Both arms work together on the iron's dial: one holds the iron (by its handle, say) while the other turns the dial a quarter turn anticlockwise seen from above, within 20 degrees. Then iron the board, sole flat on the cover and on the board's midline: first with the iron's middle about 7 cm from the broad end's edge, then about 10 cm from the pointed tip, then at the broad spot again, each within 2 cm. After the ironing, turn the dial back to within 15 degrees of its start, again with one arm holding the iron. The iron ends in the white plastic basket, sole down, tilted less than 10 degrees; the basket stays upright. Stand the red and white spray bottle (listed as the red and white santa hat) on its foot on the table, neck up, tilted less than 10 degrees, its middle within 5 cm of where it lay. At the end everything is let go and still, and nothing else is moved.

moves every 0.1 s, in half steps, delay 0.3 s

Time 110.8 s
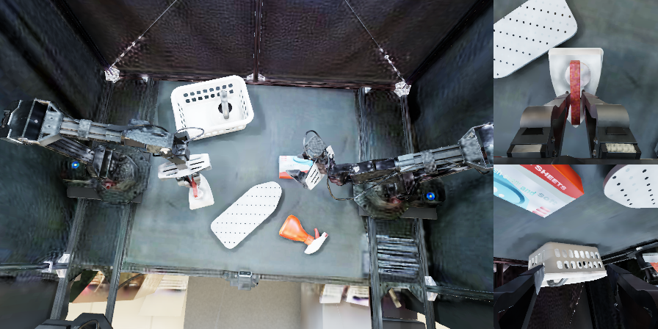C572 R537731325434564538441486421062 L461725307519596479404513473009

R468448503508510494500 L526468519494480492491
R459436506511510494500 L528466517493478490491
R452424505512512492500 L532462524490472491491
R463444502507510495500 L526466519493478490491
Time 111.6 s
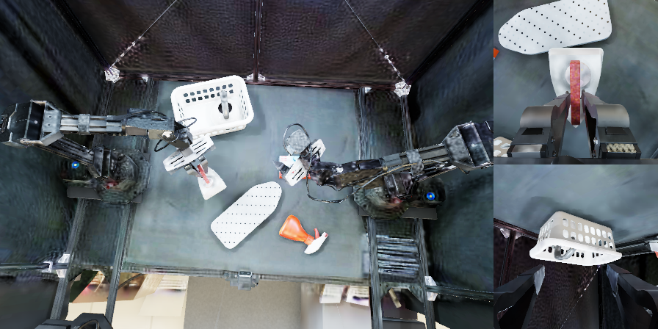C572 R525713328446564555431503428062 L467720314527593477416512447009

R456450498510510495500 L528470520494480492491
R445444495511510497500 L529468521493476493491
R432438494514512494500 L532466527491472492491
R450452495510508498500 L525472520493480493491
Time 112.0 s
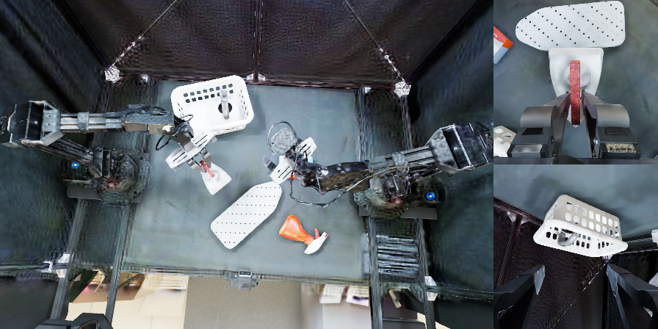C572 R517705329454563562427513433062 L470717317532592478424511436009

R451452488510510498500 L526472519493480493491
R444446481511512497500 L529470521493476493491
R437440474515512495500 L534466526491470492491
R455454481510508498500 L526472522493480493491
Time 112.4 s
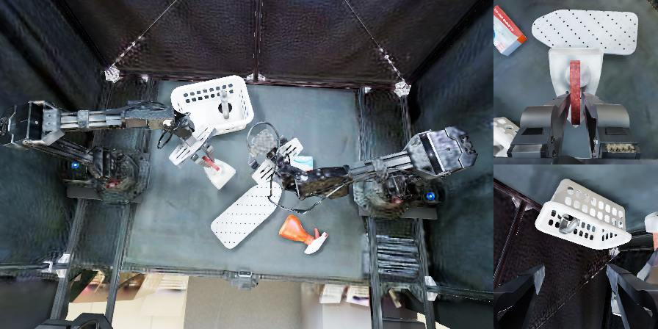C572 R507699328461561569424521439062 L473714320536591478433509426009

R462478470511510500500 L528472523493478493491
R462494462513512498500 L531468526493474493491
R461502453514512497500 L529468524493472493491
R473494464508508500500 L523472519495482493491
